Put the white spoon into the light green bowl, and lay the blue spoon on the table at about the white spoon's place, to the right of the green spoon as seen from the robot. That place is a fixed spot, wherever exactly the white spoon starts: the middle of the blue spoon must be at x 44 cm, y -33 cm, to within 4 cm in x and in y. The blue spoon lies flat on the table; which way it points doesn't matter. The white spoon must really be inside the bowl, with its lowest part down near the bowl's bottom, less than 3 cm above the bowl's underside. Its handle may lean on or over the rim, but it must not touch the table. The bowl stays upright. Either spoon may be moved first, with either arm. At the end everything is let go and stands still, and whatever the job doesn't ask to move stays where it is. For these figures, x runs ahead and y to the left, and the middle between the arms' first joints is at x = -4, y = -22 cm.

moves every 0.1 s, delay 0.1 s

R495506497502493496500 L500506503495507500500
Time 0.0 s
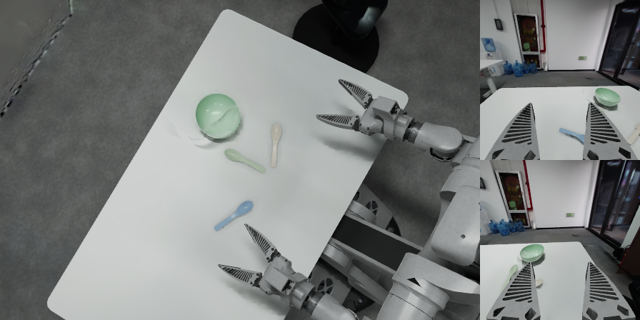C578 R562784356423539551555500584119e684729252 L491783251424538553556496583119e625727159

R490512493504486492500 L500513507490513500500
R485514491504482491500 L500515511488516500500
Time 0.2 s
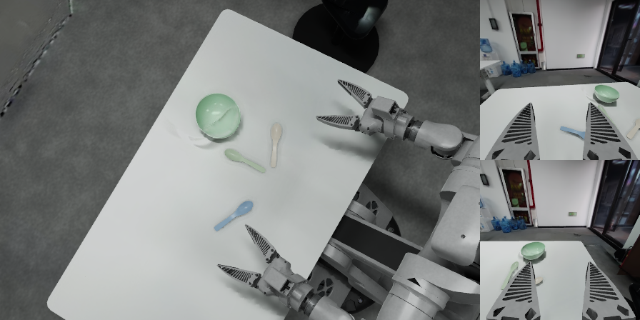C578 R561787355422543545547495588119e686732257 L491786251429542556562501578119e621729156

R484512490504482491500 L500514512487516500500
R484512490505482491500 L500513512487516500500
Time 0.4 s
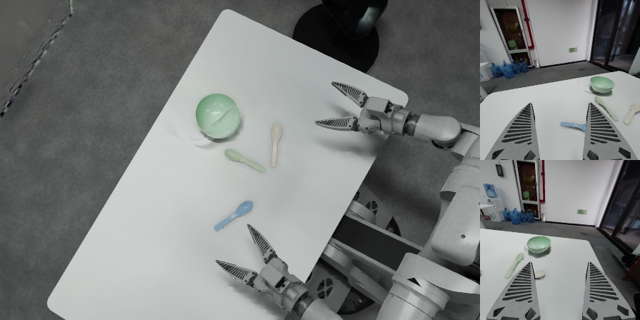C578 R559790353420547536535489593119e688738265 L491789253435548560571508570119e614732152

R484512491505482492500 L499513511488517501500
R485514492505482491500 L498514510488517501500
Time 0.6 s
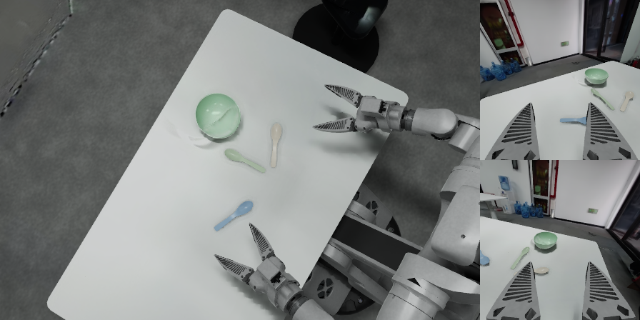C578 R556792352419550529526486596119e690741271 L492791255440551562576512563119e608735149

R486515492505482490500 L499516509487517500500
R486514492505482491500 L499516509486516501500
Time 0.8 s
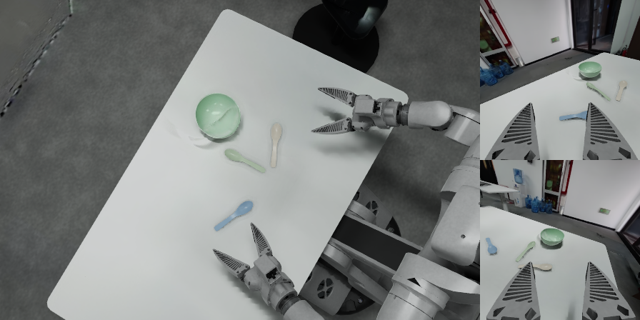C578 R554795350419555521513482597119e690746281 L492794257448557564583517553119e598737145

R486514494505482491500 L498515509487516501500
R487514495505482490460e492510566 L497515508487517501460
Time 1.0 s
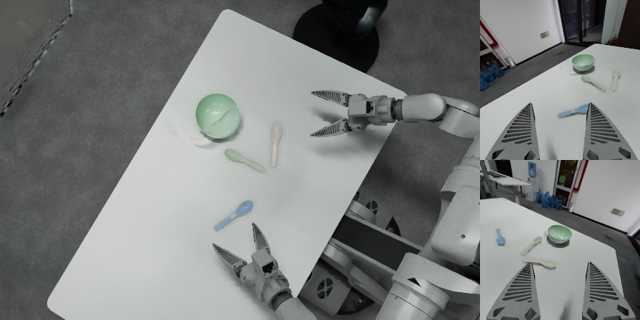C578 R551799347421561510496478597119e690750296 L492799259457564564590523538119e584738142

R486513495506482490460 L496515508487517501460
R486514494506482491465 L497515508486516501466
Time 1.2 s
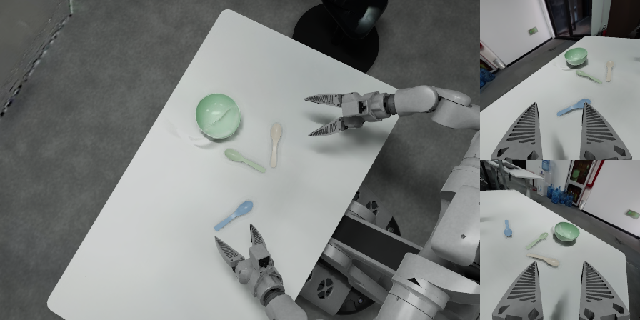C578 R549801346424565505486476596088e688751305 L492801260462568563593525528088e575738140

R486514493505482491490 L497515507486516501492
R487514494505482490495 L497514507487516501500
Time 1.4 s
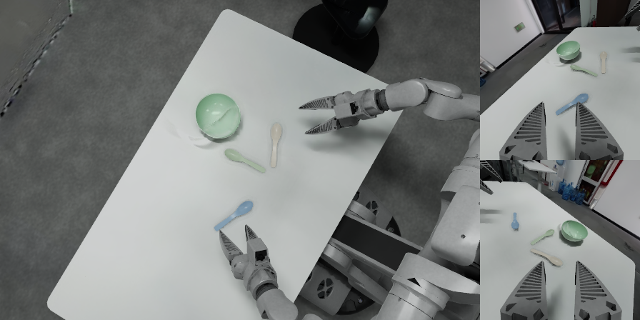C578 R547804345428569498472474593067e685751318 L492804261469574560595527515068e562736140

R487513494506482490500 L496515507487516501500
R486513496506482491500 L496514507486516501500e435471515
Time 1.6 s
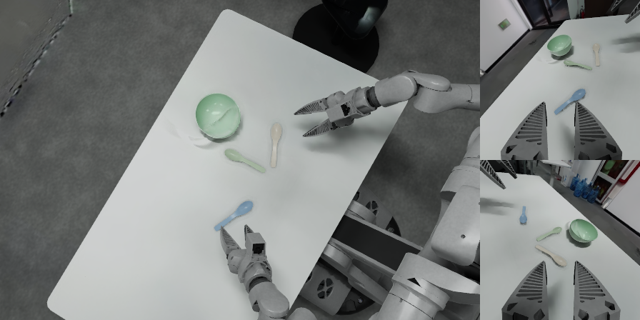C578 R545808342434574491459474587065e680750329 L493808263476579557596528502065e550733142

R486512497506482491500 L493513506486516502500e437467520
R485511499506482491500 L491512505487517502500
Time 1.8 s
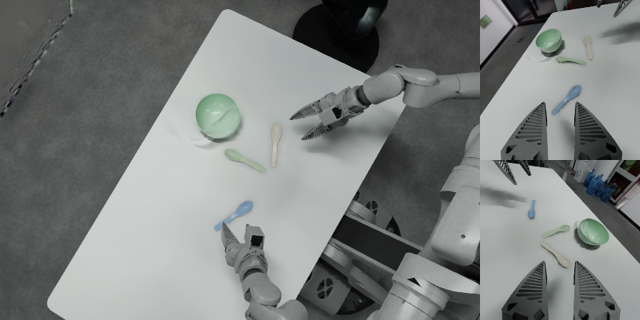C578 R543812340441579485446475581065e674748340 L494811265482584551596527489065e537728145

R484509500506483492500 L490511506487516502500
R482506504507483493500 L488508508487516503500
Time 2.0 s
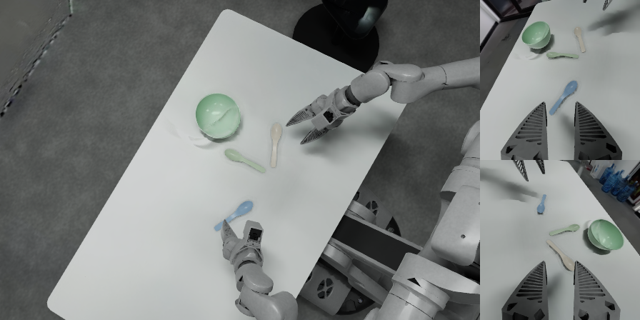C578 R542816337449584480435478573065e667745350 L495816265489589545594524475065e526722150

R480504505507483493500 L481502510488516505500
R475501510508483494500 L476499512489516505500e462504535
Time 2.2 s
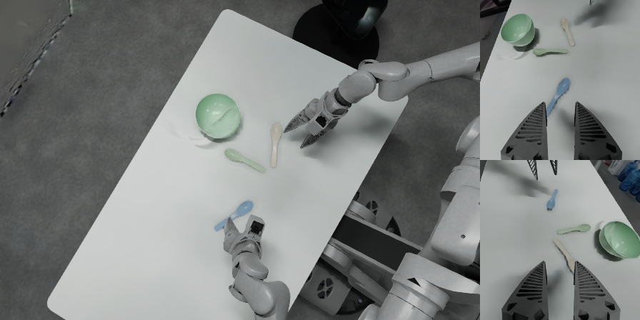C578 R541820334459588475424482563065e659743357 L497821265495593537590520462065e517718157

R471497509508483495500e446511515 L475499515489516505500e466514538
R471498503506483495500 L480497522491516504500
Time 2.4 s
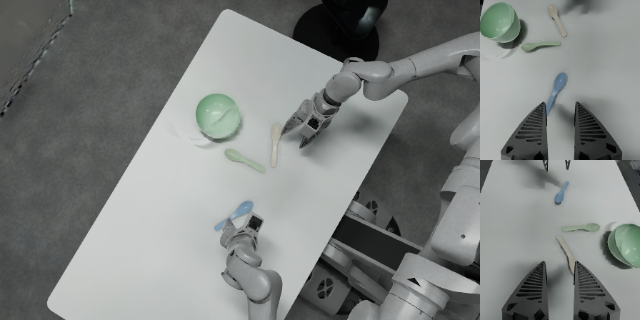C578 R539824335470592475414486549065e647745361 L495825265498597525583515447065e508720165

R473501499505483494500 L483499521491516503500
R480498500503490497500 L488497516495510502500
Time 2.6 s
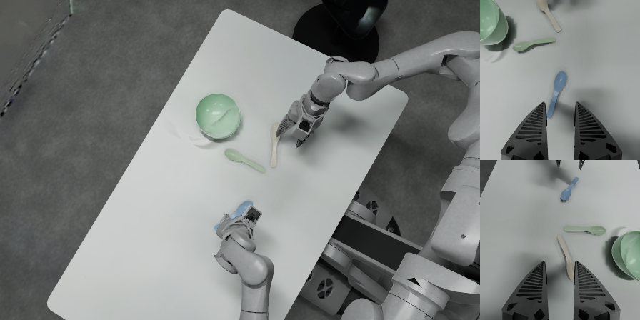C578 R536825335477594475410488541065e639747362 L494826267499598520578513439065e504723171

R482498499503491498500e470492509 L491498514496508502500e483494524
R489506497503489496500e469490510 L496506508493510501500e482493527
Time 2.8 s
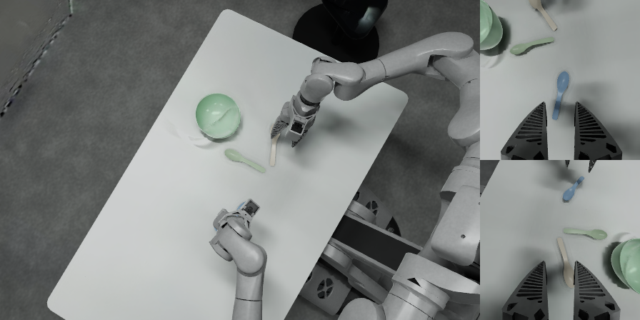C578 R534827333483595475406492533065e631748364 L494827269501599514573509432065e500723178

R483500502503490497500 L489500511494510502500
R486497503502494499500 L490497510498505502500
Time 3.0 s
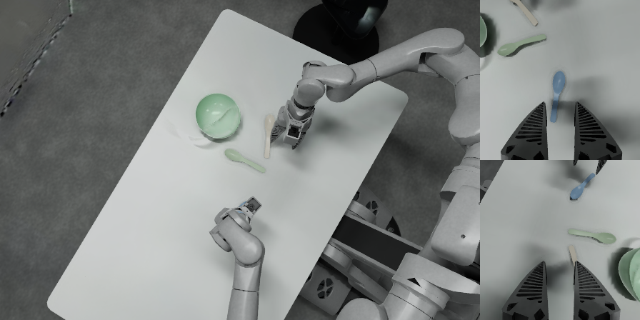C578 R532828333487596476403494525065e626747365 L492828270501600509568506427065e497722182

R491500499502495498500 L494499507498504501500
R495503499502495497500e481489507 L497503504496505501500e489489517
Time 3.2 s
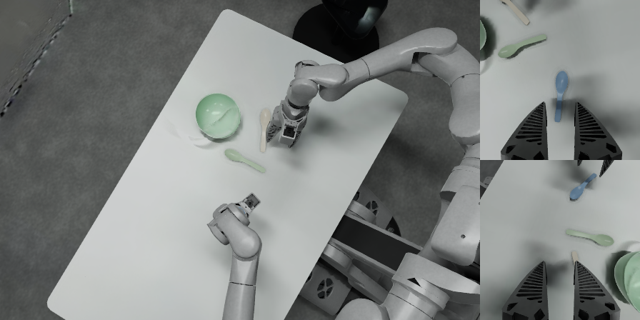C578 R531828333489596476403494523065e623746365 L491828271501600508567506426065e495722185

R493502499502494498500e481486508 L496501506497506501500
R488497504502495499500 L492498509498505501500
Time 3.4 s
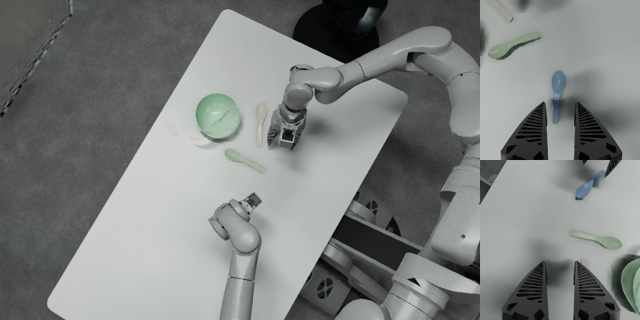C578 R531830332493597477402498519065e619745366 L492830271501600505564503423065e494720188

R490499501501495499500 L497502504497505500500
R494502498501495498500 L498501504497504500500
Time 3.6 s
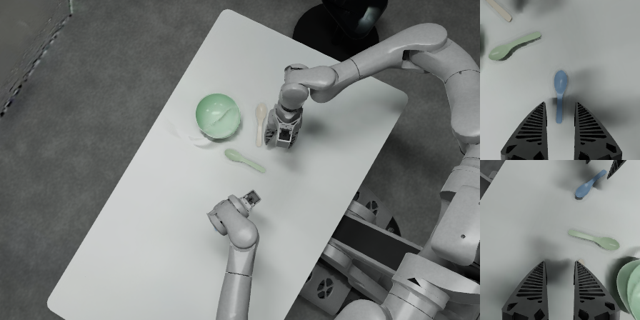C578 R529829332495597477401498516065e616743366 L491830272501600503561502421065e492719191

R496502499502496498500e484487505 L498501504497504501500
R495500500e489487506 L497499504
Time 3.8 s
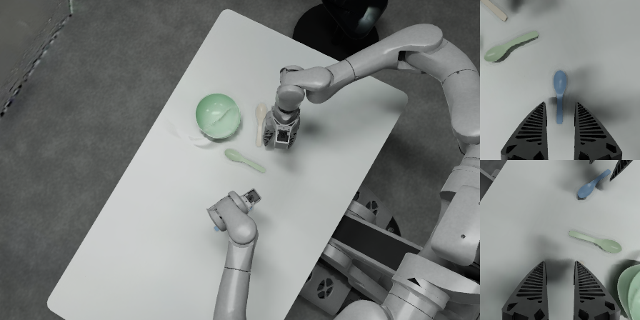C578 R529831331498597478401500512065e614743367 L491831272501600500559500419065e491718194

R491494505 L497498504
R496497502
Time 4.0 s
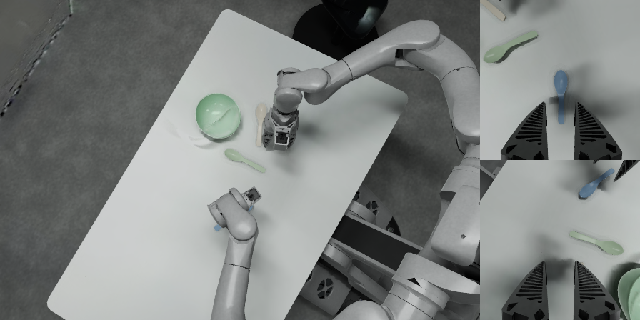C578 R528830332498598479401500511065e612741368 L490831273500600500558500418065e490717195

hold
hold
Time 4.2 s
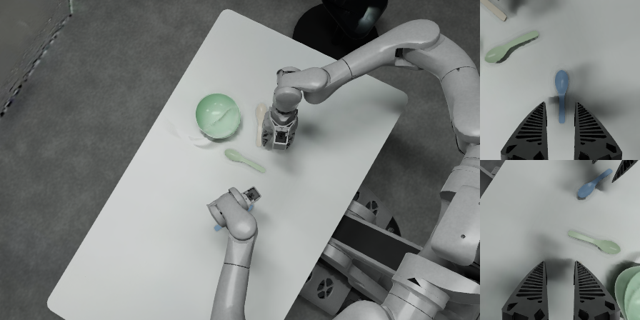C578 R528830332497598479401500511065e611740368 L490831273500600500558500418065e490717196

hold
R491501512504500500500
R483503524508499499500
R486501518506499499500
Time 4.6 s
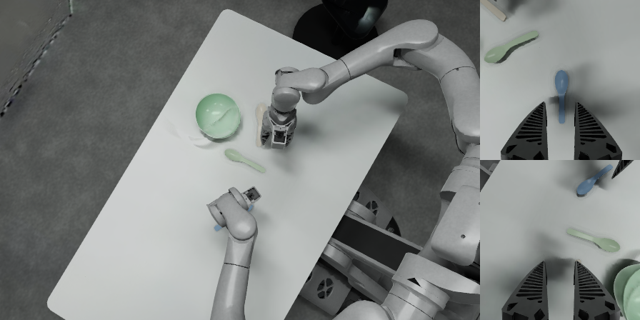C578 R525831337499599484401500511065e609740367 L490831273500600500558500418065e490717196

R487499515505499500500e484485504
R487501518506499500500e484482505
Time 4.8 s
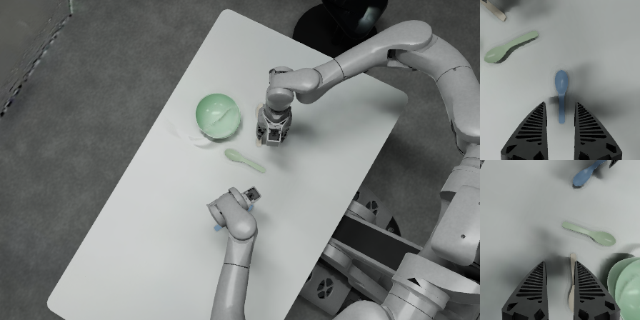C578 R525832338500599487401502510065e605738368 L490831273500600500558500418065e490717196

R480495523507500501500
R486496513504500501500
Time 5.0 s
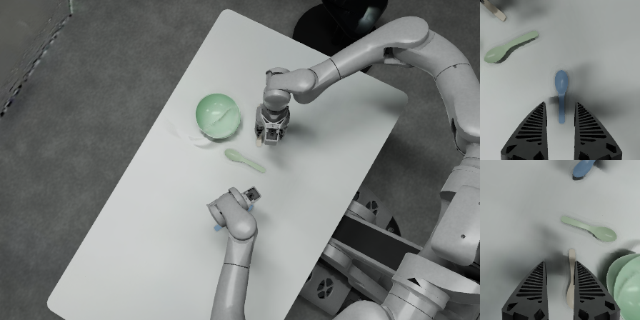C578 R522832342500600490401501510065e603736368 L490831273500600500558500418065e490717196

R492499509503499500500
R493501510503499500500e490485504
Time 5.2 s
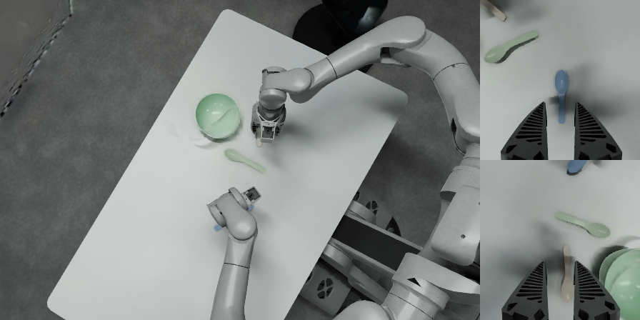C578 R519831344499600492401500510065e601735368 L490831273500600500558500418065e490717196

R493500510503499500500e488481505
R487494512503500501500
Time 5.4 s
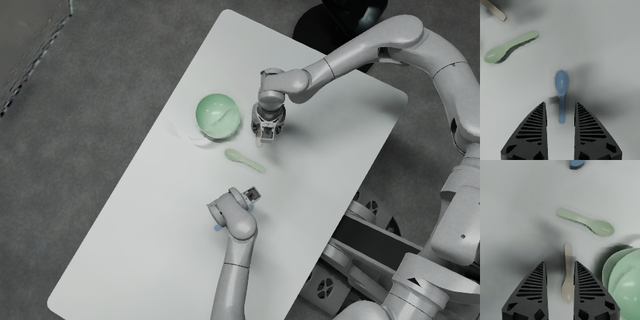C578 R519833346501600495400501509065e599732369 L490831273500600500558500418065e490717196

R490495508503500501500
R495499505
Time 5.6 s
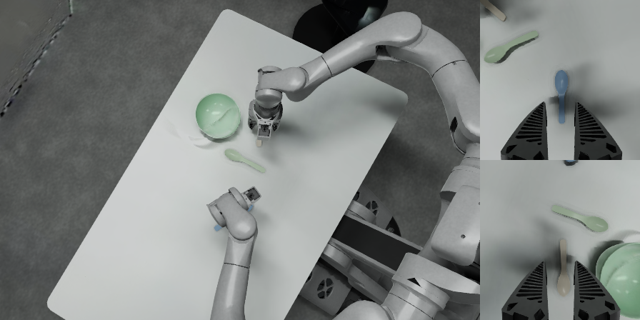C578 R517832347500600496400500510065e598730369 L490831273500600500558500418065e490717196

R496500505502499500500e492485503
R496500506e491482504
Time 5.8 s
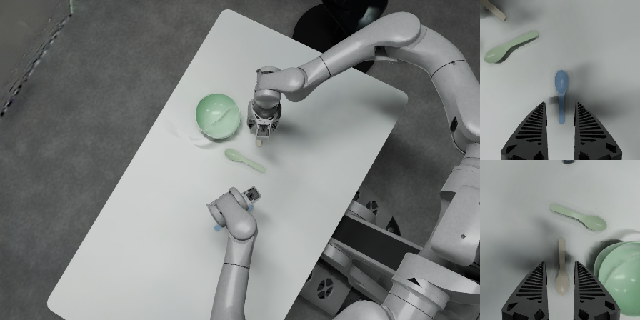C578 R518833348501600497400501510065e596728369 L490831273500600500558500418065e490717196

R490494508502499501500
R493496505
